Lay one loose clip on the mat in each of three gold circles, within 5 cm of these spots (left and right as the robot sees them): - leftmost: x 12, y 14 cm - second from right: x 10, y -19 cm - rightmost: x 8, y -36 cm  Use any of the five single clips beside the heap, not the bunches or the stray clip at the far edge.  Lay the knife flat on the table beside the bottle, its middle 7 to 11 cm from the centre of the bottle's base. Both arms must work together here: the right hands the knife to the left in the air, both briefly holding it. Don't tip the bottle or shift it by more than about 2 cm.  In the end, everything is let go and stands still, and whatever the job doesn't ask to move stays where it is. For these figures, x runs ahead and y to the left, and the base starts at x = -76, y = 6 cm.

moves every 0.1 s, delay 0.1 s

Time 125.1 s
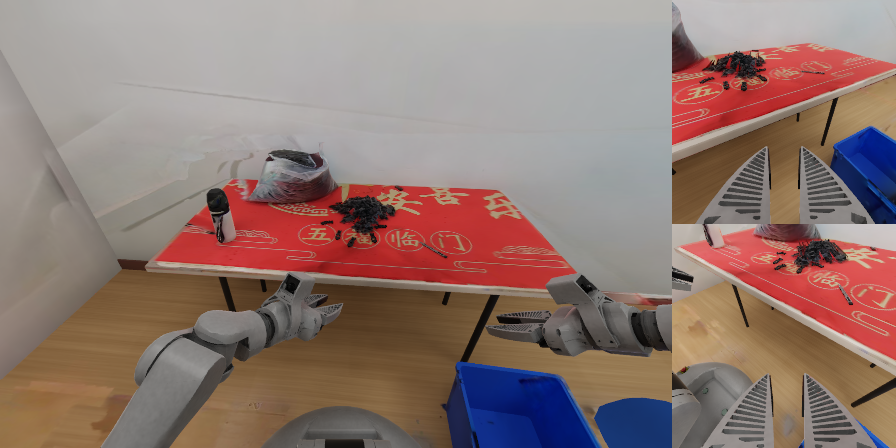C534 R594642353459572556581500559040e610590225 L499640370549553569581501441039e420603239 E500533

B522494502
B521495502
B521495502
B521495502
B521495502
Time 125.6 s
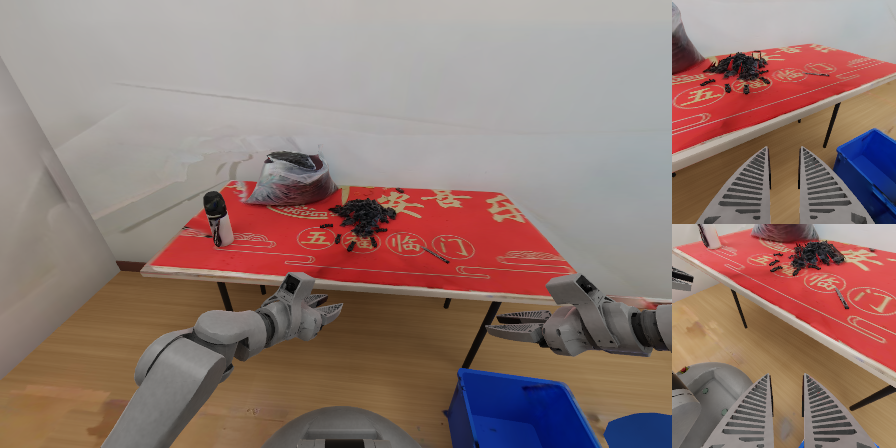C533 R593634355458572556580500560040e610583227 L498633371548553569582501442039e421596239 E500533

B521494502
B522494502
B522494502
B522494502
B522495502
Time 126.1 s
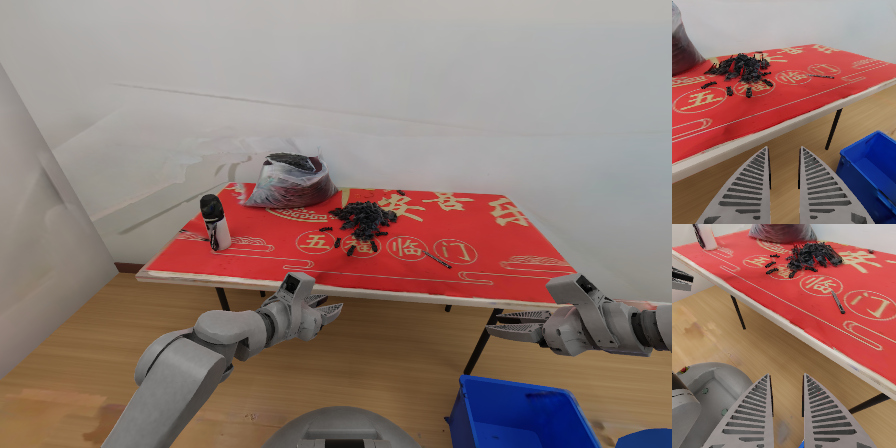C533 R594638352459572556580500559040e610586225 L498637369549553569581501442039e420599237 E500533

B521495502
B521495502
B521495502
B521494502
B521494502
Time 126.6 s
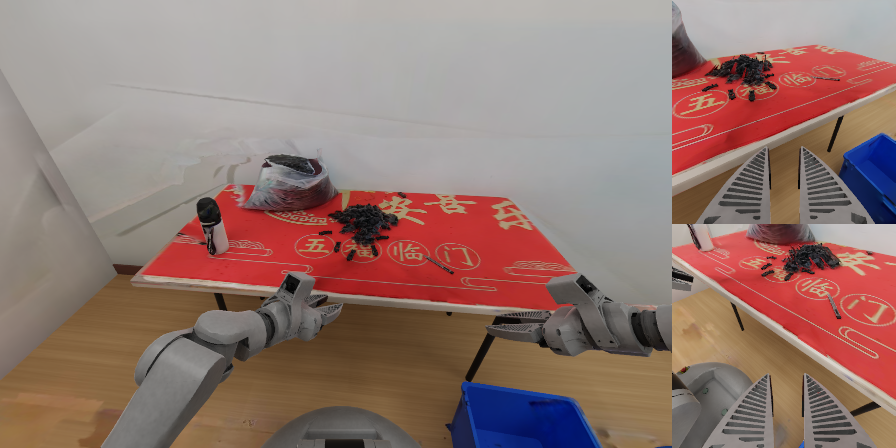C534 R593640353458572556580500560040e610588225 L498639369549553569582501442039e420602237 E500533

B522494502
B522494502
B522495502
B522495502
B521495502
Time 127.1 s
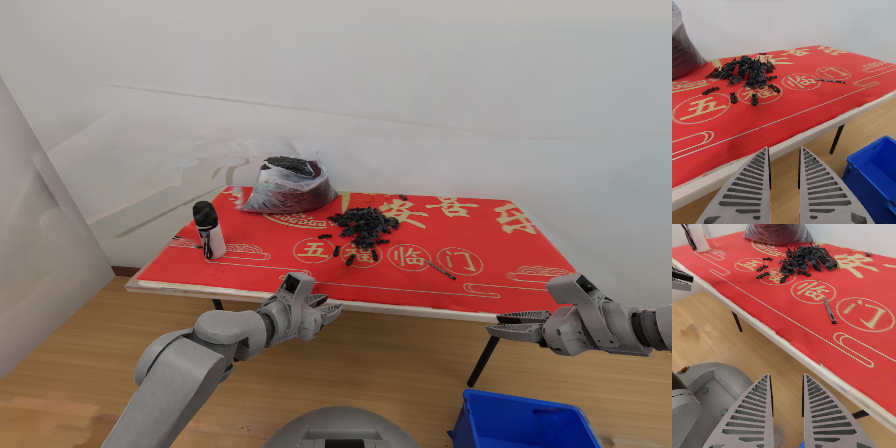C533 R594638353458572556580500560040e611587225 L499637369548553569582501442039e422600237 E500533

B521495503
B521494502
B521494502
B522494502
B522494502
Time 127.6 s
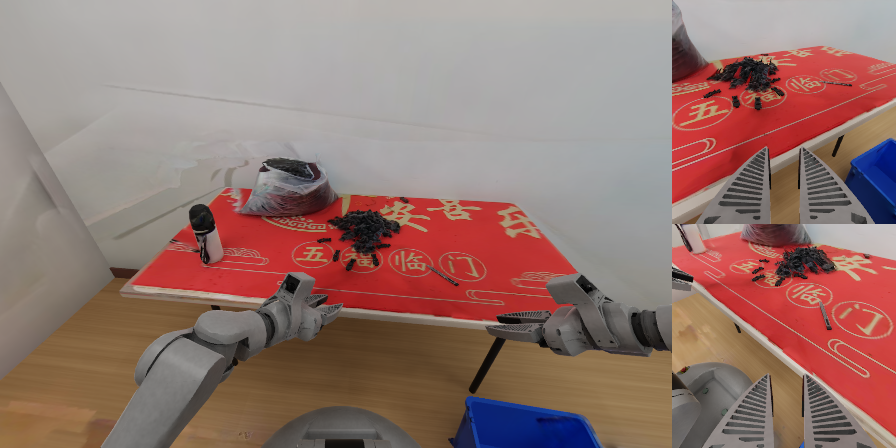C533 R593637357457572555579500561040e612585229 L498636371547553570583501444039e423599238 E500533

B522495502
B522495502
B521495502
B521495502
B521494502
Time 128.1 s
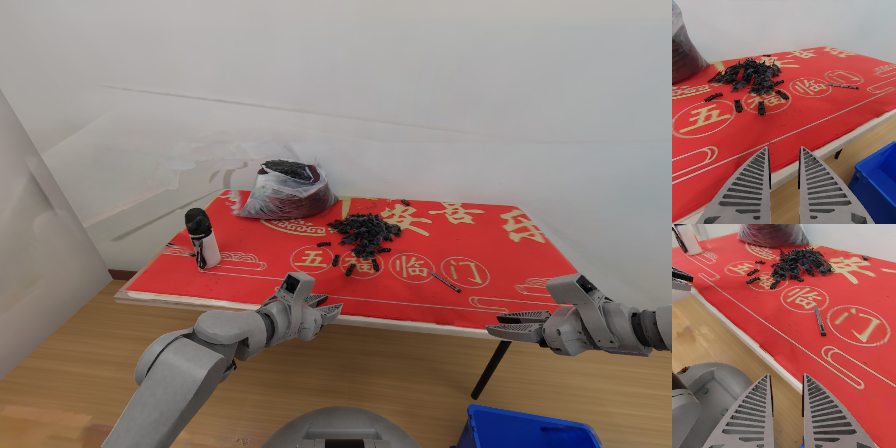C534 R594639350459572556581500559040e609587222 L499638367550553568581501441039e420600237 E500533

B521494502
B521494502
B521494502
B522495502
B522495502
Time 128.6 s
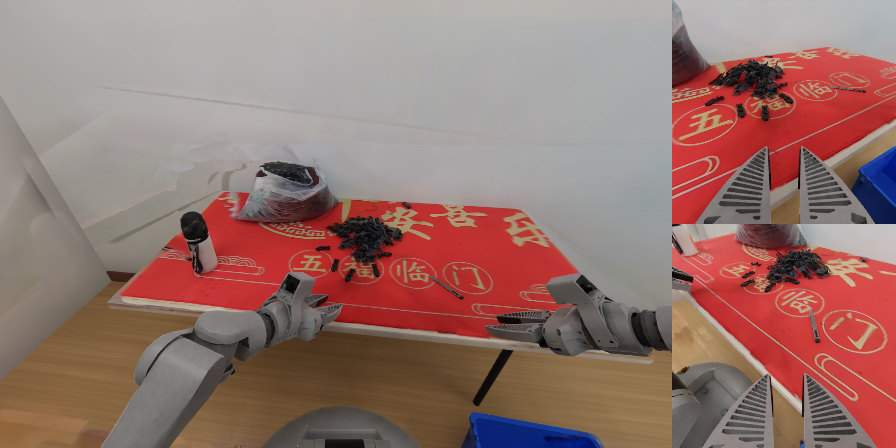C533 R595637352459572556581500559040e610586224 L499636369549553569581501442039e421599237 E500533

B522495502
B522495502
B521494503
B521494502
B521494502
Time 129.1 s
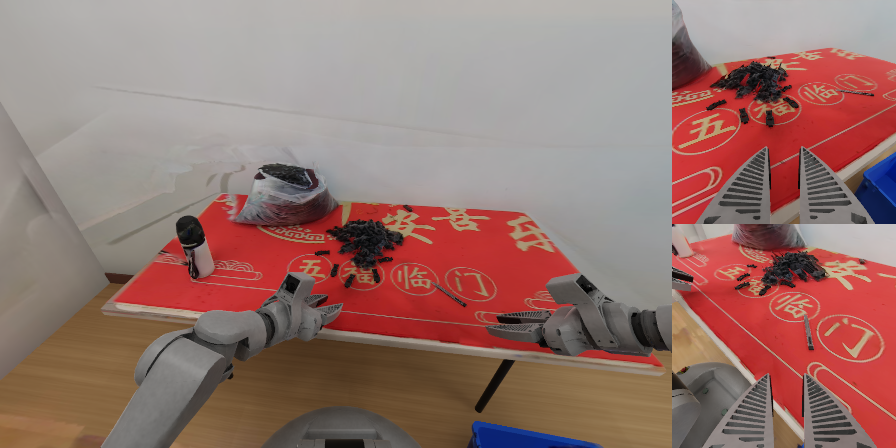C533 R594638354458572556580500560040e610586226 L499637370549553569581501442039e421599239 E500533

B521494502
B521495502
B521495503
B522495502
B522494502
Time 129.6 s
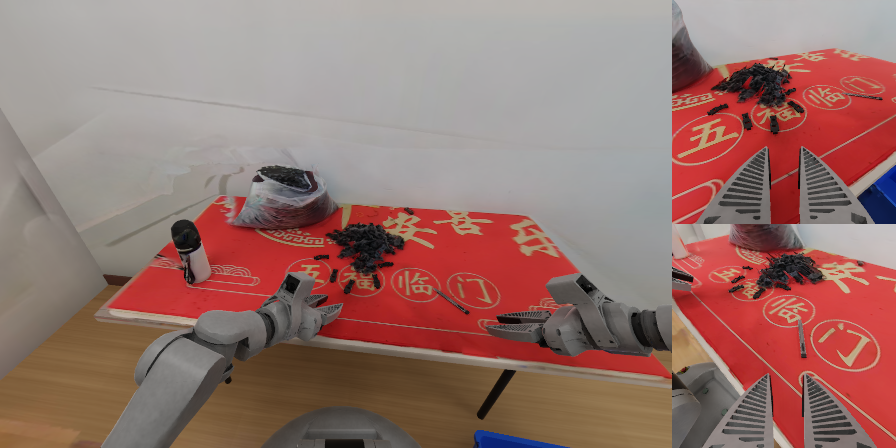C533 R592639350459572556581500559041e608587222 L497638367549553569581501441039e419600236 E500533

B522494502
B522494502
B521494502
B521495502
B521495502
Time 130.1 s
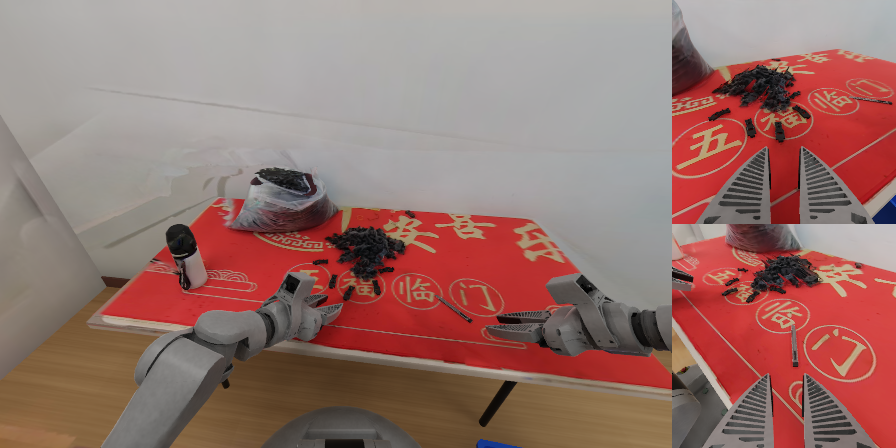C533 R591638352459572556580500559041e607586224 L496636369549553569581501442039e418599237 E500533

B516496502
B512496501
B507497501
hold
hold
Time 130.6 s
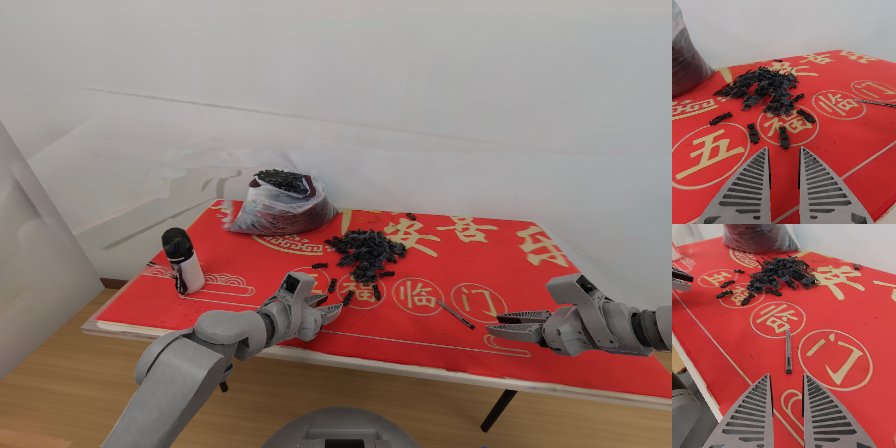C533 R595637354458572556580500560041e611586226 L499636370549553569582501442039e422599238 E500533

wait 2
R493506510 L507507511
R487513521 L515514522
R491509519 L510509521
R494507517 L509506521
R492512516 L511508521
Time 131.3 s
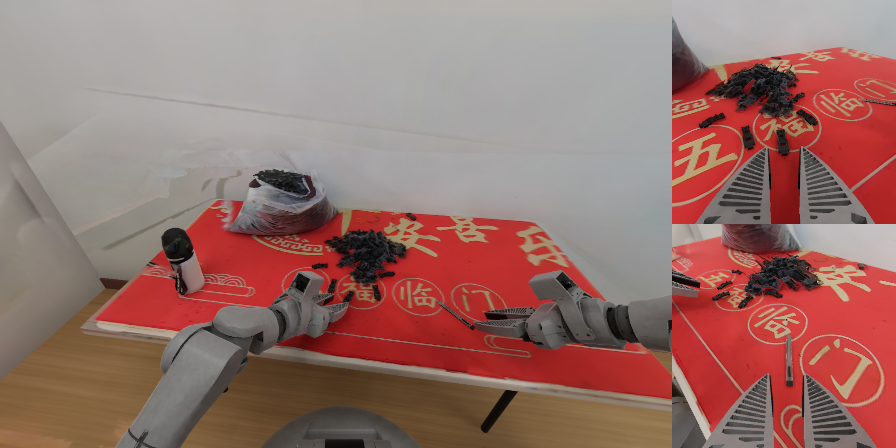C533 R590641359458572555580501560041e611587231 L504641375549554568581500441039e425600244 E500533

R493512516 L511508521
R496509514 L508505518
R496507511 L507504514
R497506509 L506503512
R497506507 L505502510
